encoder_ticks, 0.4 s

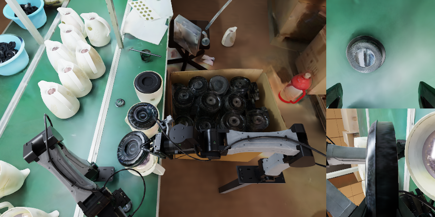R joints 86 96 86 -16 1 91, 41 120 306, 8 90 -43, -5 -43 -90, 23. L joints -135 75 44 -57 0 0, -141 254 74, -3 -3 -100, -72 70 0, 79. Camera -162 43 950, 49 2 -87, 0 -100 -2
3026,3145,3032,1871,2060,3084,23,517,2898,2554,1395,2046,2048,79

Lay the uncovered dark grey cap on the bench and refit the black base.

3022,3172,2960,1931,2054,3076,15,416,2847,2782,1186,2048,2050,90
